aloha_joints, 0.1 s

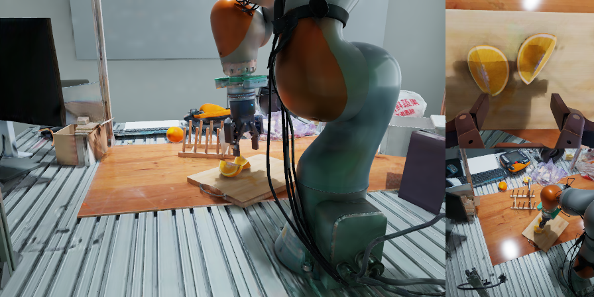R joints 12 21 1 -112 -6 50 -15, 406 66 84, -5 -8 -100, 55 -83 4, 79. Camera -584 314 407, 94 -17 -29, -18 -98 0
[0.209, 0.373, 0.015, -1.960, -0.103, 0.880, -0.270, 0.90]

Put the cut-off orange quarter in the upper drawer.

[0.263, 0.345, 0.006, -2.007, -0.025, 0.807, -0.388, 0.91]
